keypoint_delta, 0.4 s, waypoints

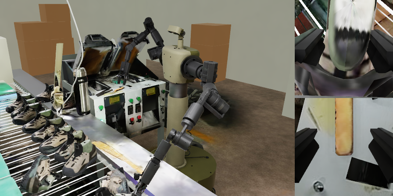R -239 691 2283, -24 92 -30, -79 0 62, 55. L -65 815 910, -50 81 -31, 2 37 93, 46. Camera 897, 0 34 94, 100 0 0

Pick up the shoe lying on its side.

R500500500504500497497500503 L502476501498484463500518545
